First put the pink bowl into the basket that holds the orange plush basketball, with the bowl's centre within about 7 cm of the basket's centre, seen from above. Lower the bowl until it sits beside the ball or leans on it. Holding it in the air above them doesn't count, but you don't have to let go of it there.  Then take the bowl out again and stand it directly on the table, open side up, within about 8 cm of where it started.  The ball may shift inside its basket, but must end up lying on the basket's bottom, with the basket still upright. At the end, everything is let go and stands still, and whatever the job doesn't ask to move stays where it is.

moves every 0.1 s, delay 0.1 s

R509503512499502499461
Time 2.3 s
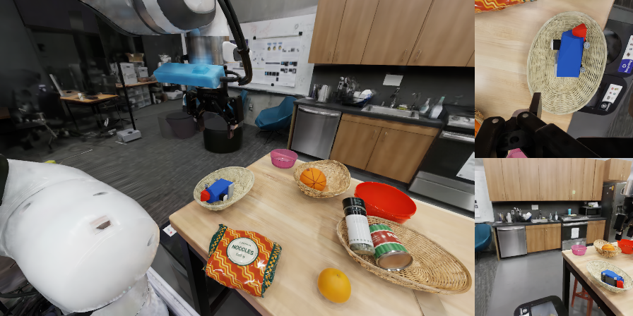C529 R488547358502600509411498545088e427478248

R518507523498504499461
R526510534497507498465
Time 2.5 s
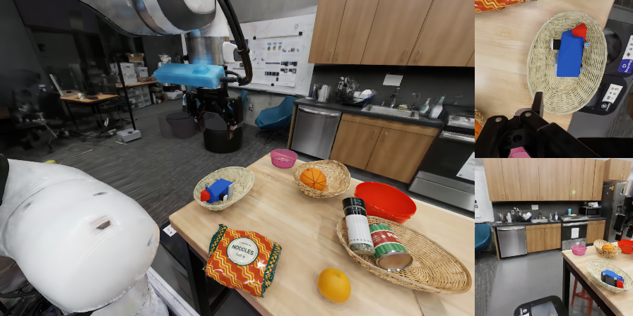C529 R488547359502600509411498546080e428477249

R532511541495508497476
R536511544494509497486
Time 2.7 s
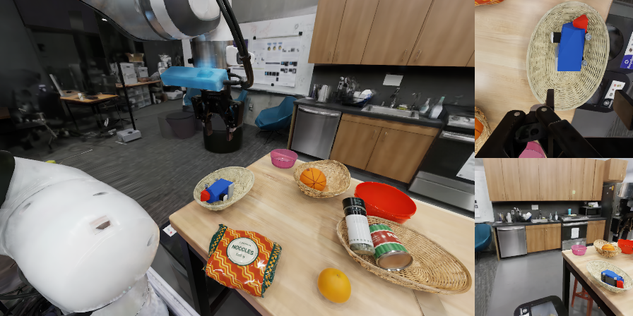C529 R491549363503600509412498548059e430475253

R538510545494509497500
R539510546494509497500
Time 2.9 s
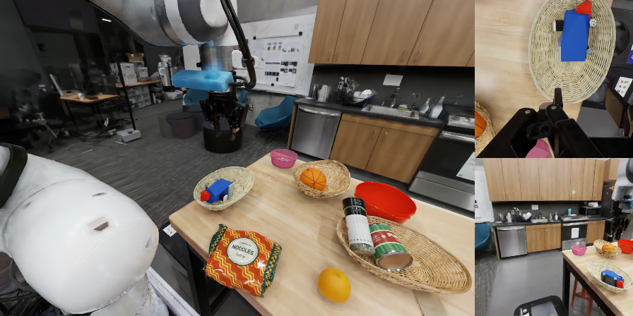C529 R495551368504600506414500551050e433471260

R539509546494509496500
R539509546494508496500
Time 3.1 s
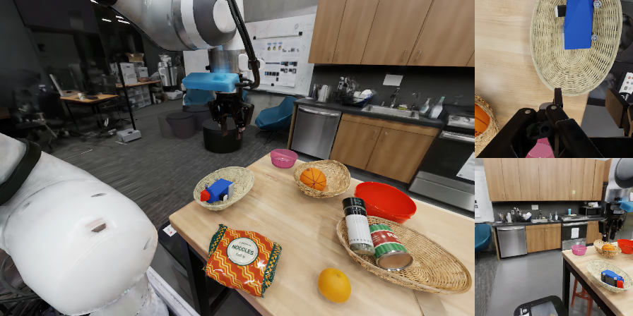C529 R499553374505600504416502555050e437468268

R538509546495508496500
R538509546495509496500
